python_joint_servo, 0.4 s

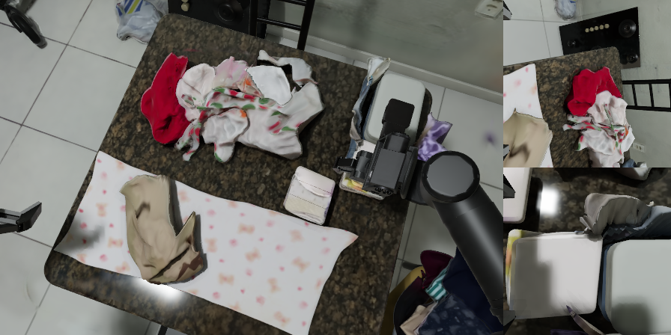R joints -70 -33 76 -74 -140 46 -71, 519 -139 114, 17 1 -99, -1 -100 -1, 98. L joints 51 25 66 -138 37 48 -45, 260 475 223, 77 -23 -60, -27 -96 2, 107. Camera 219 14 959, 27 9 -96, 32 -95 0
right.servo_j([-1.220, -0.570, 1.322, -1.299, -2.445, 0.811, -1.239])
right.gripper.move(0.098)
left.servo_j([0.882, 0.444, 1.151, -2.416, 0.638, 0.844, -0.787])
left.gripper.move(0.107)

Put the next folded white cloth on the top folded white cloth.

right.servo_j([-1.255, -0.563, 1.332, -1.192, -2.415, 0.886, -1.177])
right.gripper.move(0.092)
